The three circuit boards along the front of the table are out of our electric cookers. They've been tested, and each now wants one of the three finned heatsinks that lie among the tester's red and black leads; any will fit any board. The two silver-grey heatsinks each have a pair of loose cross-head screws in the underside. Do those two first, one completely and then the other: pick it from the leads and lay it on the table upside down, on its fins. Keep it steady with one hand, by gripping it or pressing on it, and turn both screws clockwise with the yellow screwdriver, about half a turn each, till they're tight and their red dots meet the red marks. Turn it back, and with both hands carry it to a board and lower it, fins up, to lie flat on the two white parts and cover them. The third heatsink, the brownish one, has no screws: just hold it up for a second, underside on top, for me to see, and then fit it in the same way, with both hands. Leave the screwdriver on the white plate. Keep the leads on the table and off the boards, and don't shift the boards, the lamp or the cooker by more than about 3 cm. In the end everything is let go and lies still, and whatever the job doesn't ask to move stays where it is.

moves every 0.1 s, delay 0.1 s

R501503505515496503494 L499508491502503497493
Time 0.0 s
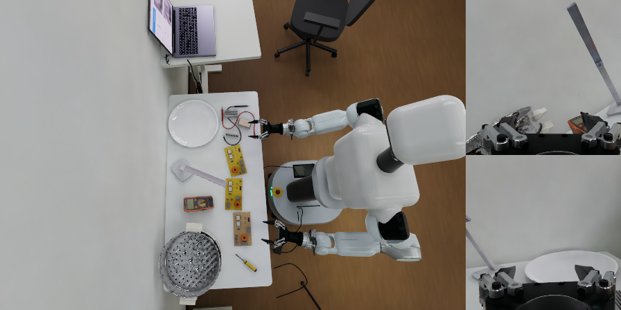C576 R519825364400509501502510600084e678787376 L533803230403493521516546588083e692784213

R503506510529491506494 L498517482504506494493
R503512515534490506490 L498520475504506493489
R503511517535490506493 L498521475504507493492
R502510516535490506490 L498521475504507494489
R502510516535490507493 L497521474503506494492
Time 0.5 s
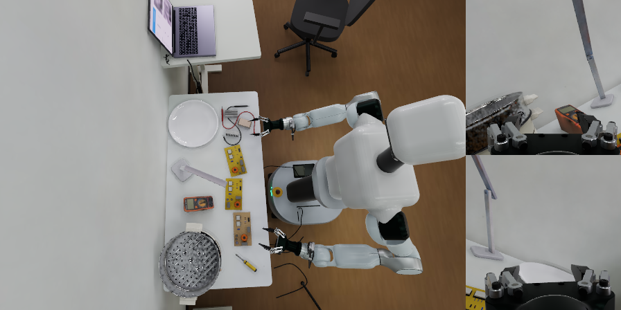C576 R521828368401501487488458590073e675785385 L533811222405501532530535589071e688781201

R500509516534490506491 L497521476504506493488
R499509517534490505494 L497520475504507493491
R497506517535490505500 L497521474504507493488
R497507517535491504500 L497522473504506493492
R495505516535491503500e486478534 L498522475504506493489
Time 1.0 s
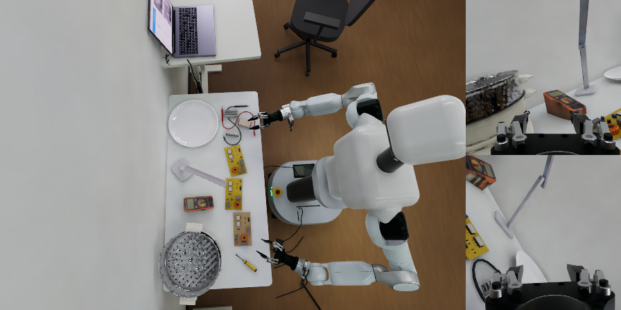C576 R521833376405506469482409537064e669780396 L531822209411510545547521586052e678778187

R494505515535491502500e486474535 L498522476504507493492e478503487
R495505513536490501500 L497522475503506494488e477506491
R495504512536490501500 L496521473503504494492
R495503513536490501500 L497522474503504494493
R494503513535490501500 L497522474502503495500
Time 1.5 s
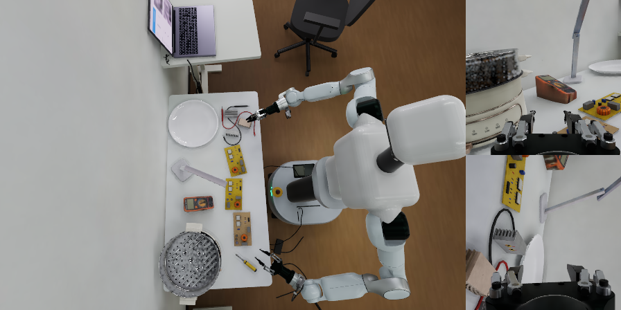C576 R518836384410527465483406470064e663769410 L531832198419516556558509581038e667779180

R494505514535491501500 L497522474502501496500
R493505516536491500500 L497521475501500496500
R493507517536491499500 L497521475500500496500
R492507518535492499500 L497519474501500497500e478511503
R492509519535493498500 L497520474501500497500e476513505
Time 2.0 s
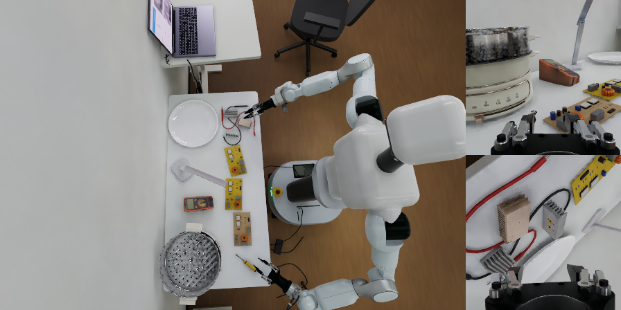C576 R515839393415546476490440421064e656758419 L530842187421519558560504580036e657781178

R491509519536493498500 L496520473
R489506519536492499500 L496519472500499498500
R488506519535492499500 L497521474501499496500
R491502509519495500500 L497512484
R495497499504498500500 L498504494
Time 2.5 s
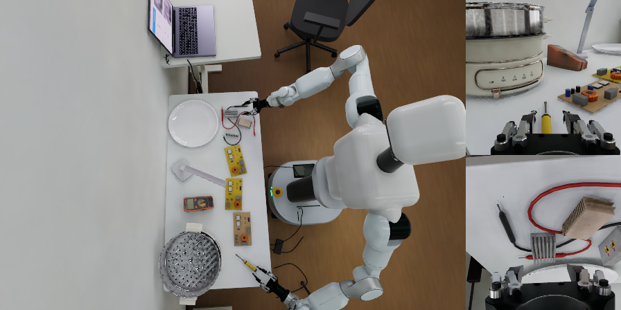C576 R511845404418557500500499400064e646752425 L528851174422523558560500580036e644785179

R498498499
hold
hold
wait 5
R491511500 L495507505
R482523501499499500500 L489514510
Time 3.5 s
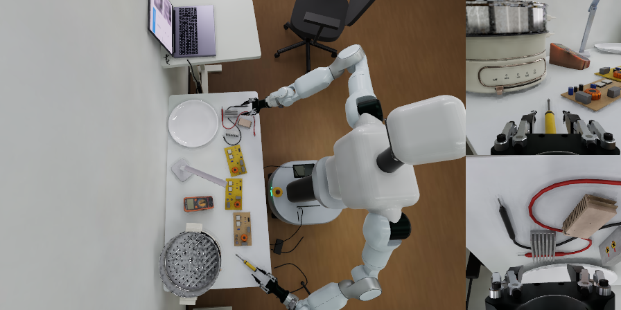C576 R510845403418558500500500400063e644753425 L528852175422523558560500580036e642786180

R478526502 L487516511
R478523503498500502500 L487515508
R483517500 L490512505
R487514502 L493509505
R490511499 L495507503
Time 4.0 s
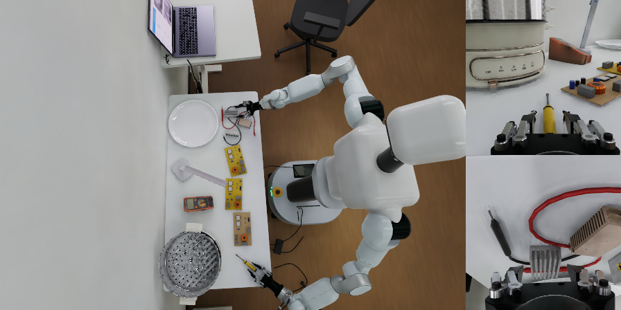C576 R501857404418557497502499400063e639766419 L522859180422523559560500580036e635789183

R492511500 L496507502
R496506500 L498504501
R499503500
R500502500500500500468 L500501499500500500470
R500502500500500499468 L500501499500500500470
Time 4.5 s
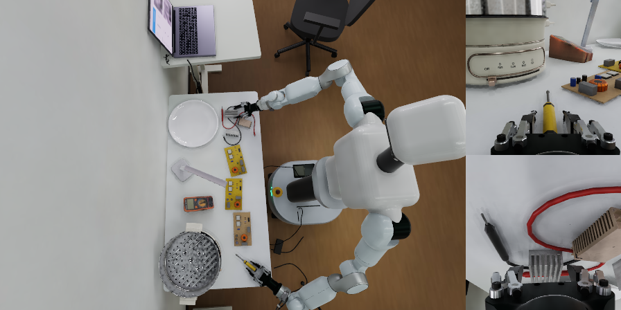C576 R499859404418557497502498400054e638769417 L521861180422522559560500580026e632790184

R500501500500500499478 L500500500500500500481
R501501500500500500488 L500500500500500500491
R501501500499500500488 L500500500500500500491
R501501500499500500488 L500500500500500500491
hold
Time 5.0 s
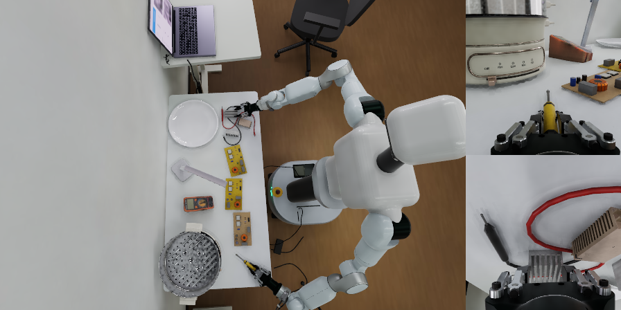C576 R499859404418557497502498400044e638769418 L521861180422522559560500580017e633790184

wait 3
R500495501 L500494500
R500489501 L500488500
R500479500 L500479498
R497469500 L499473498
R496464500 L499468500
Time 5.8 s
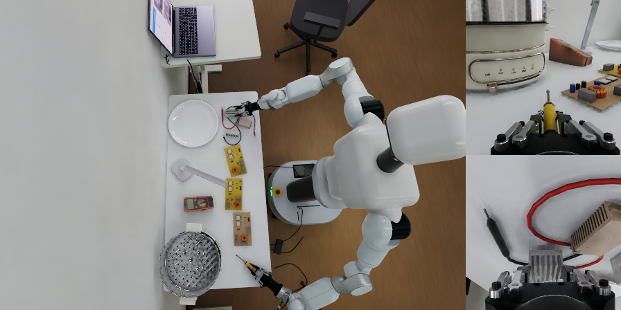C576 R500854404418558497501497400044e639765420 L521855180422523558560499580017e638788182

R497463500 L500466501
R498476500 L500478501
R498489499 L500492501
R499496499
R497495499
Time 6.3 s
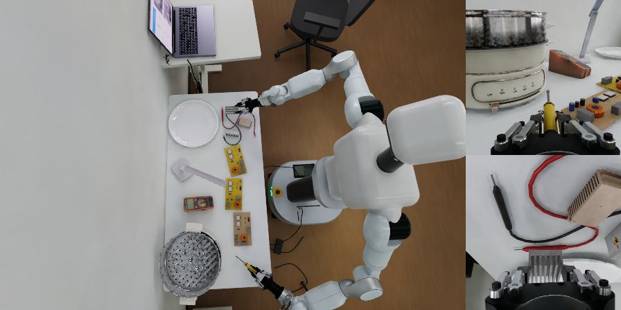C576 R500846404418558497502497400044e640759423 L521846181422523559560500580017e644785179

R497495499
R497495499
R497496499
R498497500
R498498500
hold
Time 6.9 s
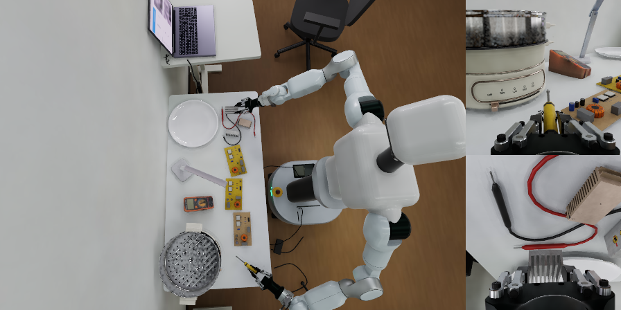C576 R500845404418557497502497400044e640759423 L521846181422523559560500580017e645784179

hold
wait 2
R508497474490504493490 L503493507496505499490
R515495448480507485490 L506486515491511497490
R514488430475507485490 L505481518490513496490
R512487433475508485490 L506482520490513496490
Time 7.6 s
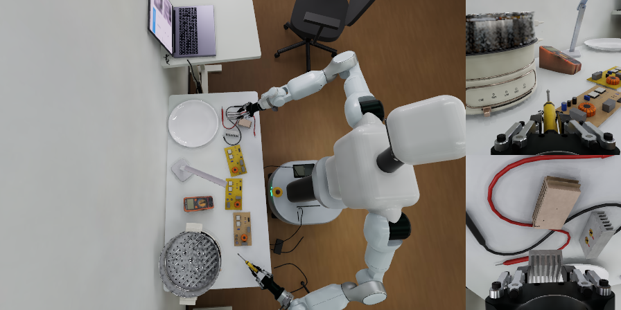C576 R505844388429570490490476403044e639762421 L523842184430531564569504573017e646780175

R512487432475508485490 L508484522490514496490
R511486433475509485490 L507483521490514496490
R512487432475509484490e483520488 L507483521490513496490
R511488431475509483490e478517490 L506482521490513497490
R512490433476508480490 L507485522490513497490
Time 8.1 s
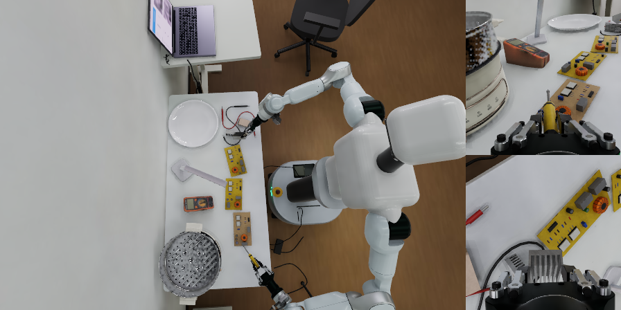C576 R514841355451580466461445426044e634774414 L527833194449548571584510554017e646770167

R511489432476507479490 L507487521490513496490
R509490432476508478490 L506489522489512496490
R509492432476508477490 L505490523488511497490
R511492431476508477490 L505493525488511498490
R512493431476508476490 L505495525487510498490
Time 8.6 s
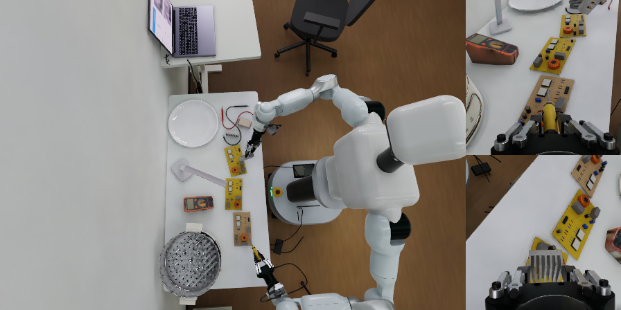C576 R522838322477575438426445460044e623786403 L529829204466566567593513534017e642762162

R513495430476508477490 L505497526487510498490
R512497430477509478490e491521469 L504496527487510498490
R514500430478508479490e496520469 L505497527487510497490
R514502432480508480490 L504496526487510498490
R513504431481509481490 L504496526488510498490e478496499
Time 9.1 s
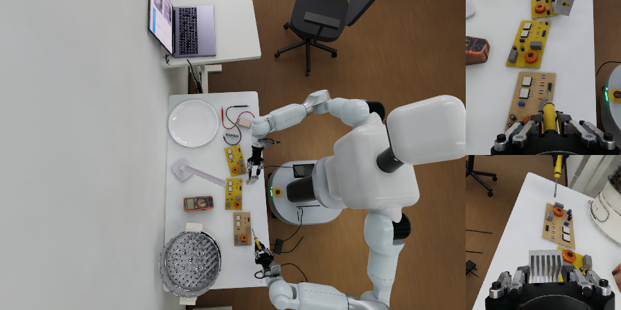C576 R528837289491553416405470492044e619797387 L532828215480583553598514515017e634760161

R515506429482508483490 L504496527488510498490e475496500
R516508429483508483490 L504497523487511498490
R516507429483509483490 L503496523488511499490
R514516448487506488490 L502497520489511501490
R512525466491503492490e501505483 L502497518489512501490e475492501
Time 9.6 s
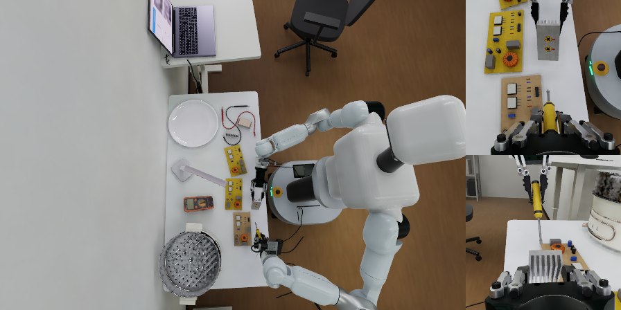C576 R535842258489531406401496511044e623805369 L533827226490593535599513494017e622760162

R505526490496502495490e495500500 L502497515490513501490e475487499
R504524504 L502497511490514502490
R500516513 L501498510490513503490
R502511514501500500490 L502498512491514503490
R502509515504500499490e499495517 L502497512491514503490e478486501
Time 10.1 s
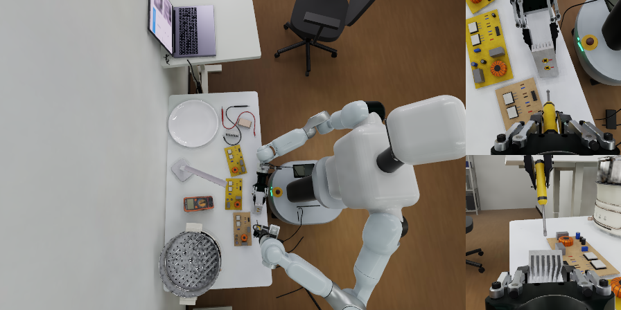C576 R536851258488528405401500512044e623806367 L534826231492597521595514472017e612758163

R502510515506500499490e498494519 L501497511491513503490e476482500
R503513516508500499490 L501497508490513503490
R503517517509500498490 L501498509490514502490
R504522517511500498490 L502498511490514502490
R504524515512500498490 L501498510490513503490e476484505
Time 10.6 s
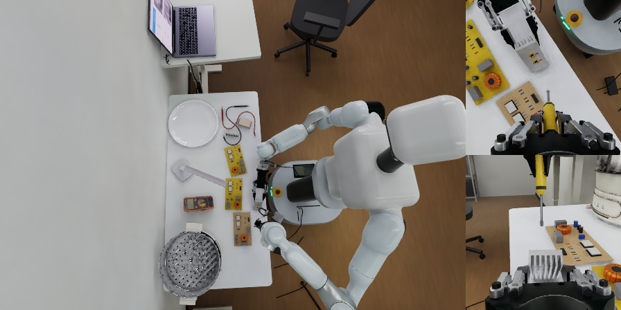C576 R536854264489539409401500512044e622804373 L534824236490599505583511446017e601753166

R504524512510500499490 L502498511491514503490e476479504
R504524511510500499490 L501497508490514503490
R503519508507501498514 L501498509490514502490
R502508503 L501498510490513502490e473476509
R502503501 L501499514492511502490e471477512
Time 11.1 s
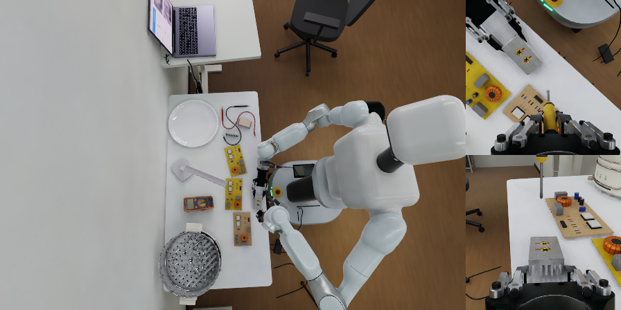C576 R537861268489550414401500513054e622803375 L535823242485598491567504426017e588746171

R502502501500500500496 L501501520494509502490
R503502503500500500494 L503504529496505501490
R503501504500500499495 L506507536e468492527
R502499502500500499460 L505508536
R500499501500500500460 L503508534
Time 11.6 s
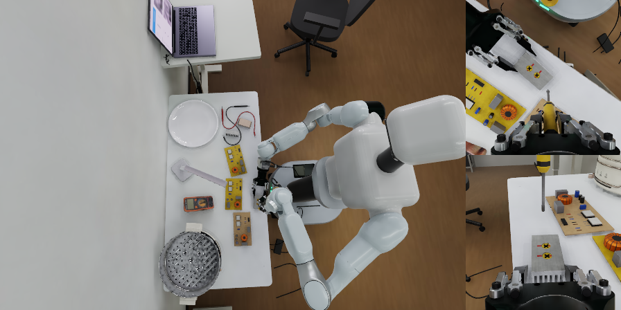C576 R537862269489551414401500513044e622803376 L537825258482598488562501421017e574741181

R501500500500500500460 L502511526
R501500500500500500460 L502514518e482490520
R501501500499500500460 L501517507e487485512
R500502500 L497516498
L499510496
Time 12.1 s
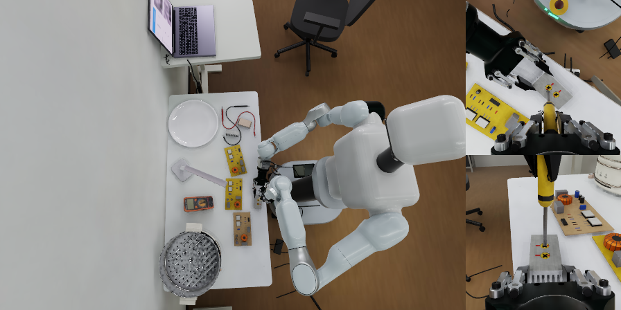C576 R538862269489550414401500513044e622803376 L537832267482598488561501421017e566739190

L500504498e498496502
Le498495501
L499500498
L499501498
L499501498
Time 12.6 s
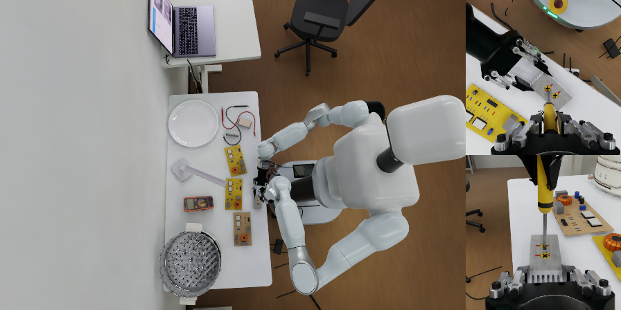C576 R537862269489550414401500513044e622803376 L538833267482598487561501421017e566739190

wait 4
L501502500
L502505500
L502506501e495489504
L501506500e493485505
L498503498
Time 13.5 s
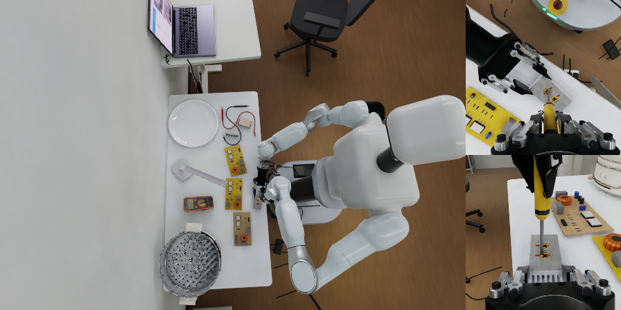C576 R537862269489550414401500513044e622803376 L538835267482598487561501421017e565737191

L499504499
L500503500
L500503500e496490504
L500502501e494487506
L499502501
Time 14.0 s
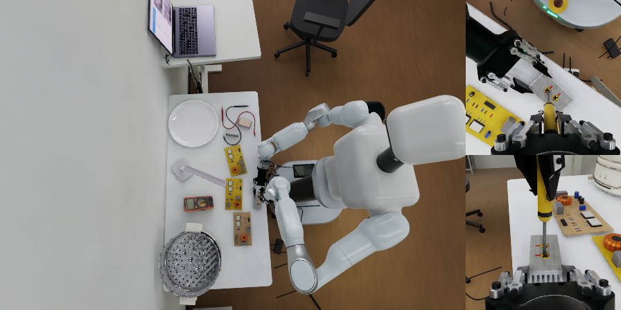C576 R537862269489550414401500513044e622803376 L538836267482598487561501421017e563733192

L499501499
L498500498
L500501500e497492503
L501502501e496491505
hold
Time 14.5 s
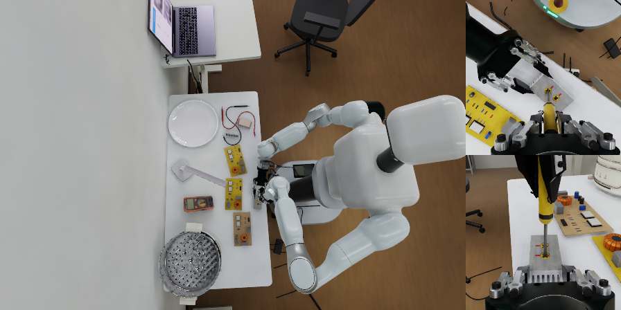C576 R537862269489550414401500513044e622803376 L537836267482598487561501421017e562731194

hold
hold
hold
L501501500500514501490
L501501500499528501490
L501501500500532500490
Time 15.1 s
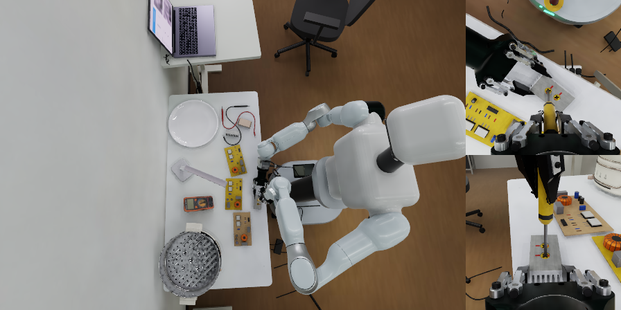C576 R537862269489550414401500513044e622803376 L537836267479597490544500410017e562727193

L501501500500531500490
L501501500500531500490
L500501500500532500490
L500501500501531500490
L500501500501530500490e510494486
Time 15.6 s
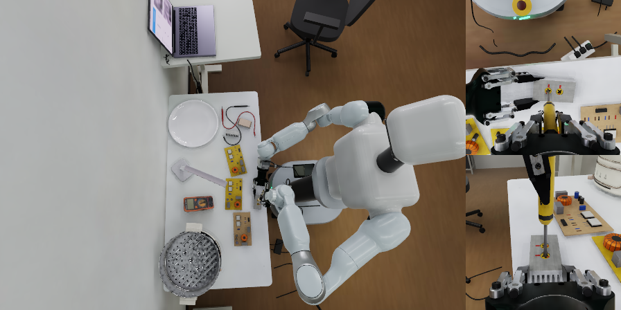C576 R537862269489550414401500513044e622803376 L537836267477597503485500401017e566720187

L501501500500531500490e510496487
L501501500500531500490
L501501500501530499490
L500501500501530499490
L501501500500530499490
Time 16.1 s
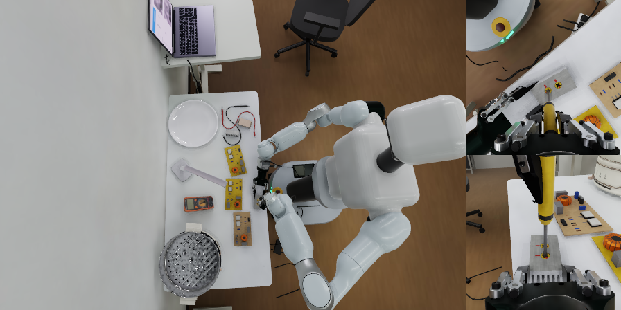C576 R537862269489550414401500513044e622803376 L536836267482597515436500424017e569716183

L501501500500530499490e495476509
L501501499500530499490e492469515
L501500499500530500490
L501500499500530500490
L501501499499531499490e488472527
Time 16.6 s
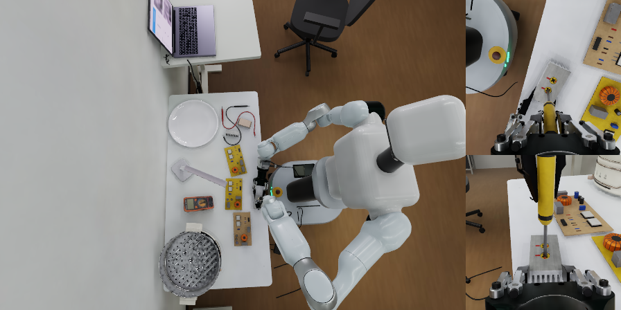C576 R537862269489550414401500513044e622803376 L536836268495597523403500477017e567705189

L501501500499531499490e487474530
L501500499500531500490
L501500499500531500490
L501501500500531500490
L500501500500531499490
